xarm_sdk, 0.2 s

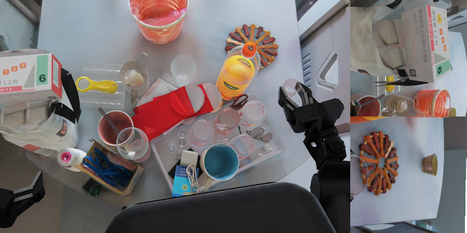R 382 -338 84, 93 12 -34, 13 -99 1, 44. L 250 337 258, 77 -20 -60, -25 -97 0, 107. Camera 159 20 898, 23 -3 -97, -14 -99 0
right.set_servo_cartesian([382.0, -338.2, 84.0, 179.0, -69.8, 8.3])
right.set_gripper_position(348)
left.set_servo_cartesian([249.9, 336.9, 257.6, 179.6, -53.2, -14.1])
left.set_gripper_position(850)

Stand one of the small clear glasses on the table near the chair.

right.set_servo_cartesian([383.7, -341.0, 74.7, 180.2, -73.0, 7.2])
right.set_gripper_position(266)
